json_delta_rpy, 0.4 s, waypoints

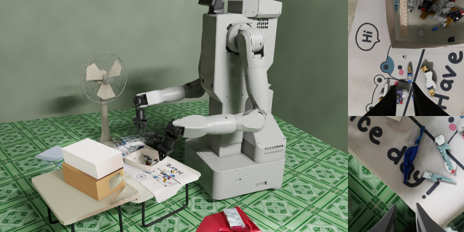R 482 -241 96, 4 33 -94, 88 -45 -12, 23. L 475 170 110, 24 -31 -92, -79 -61 0, 20. Camera 958 1705 940, -32 -88 -34, -94 34 0

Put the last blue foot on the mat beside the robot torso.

{"right": {"position": {"x": -0.1, "y": 0.0, "z": -0.1}}, "left": {"position": {"x": -2.5, "y": -0.4, "z": -1.4}, "rotation": {"roll": 0.2, "pitch": 0.5, "yaw": -0.5}, "grip": 0.23}}
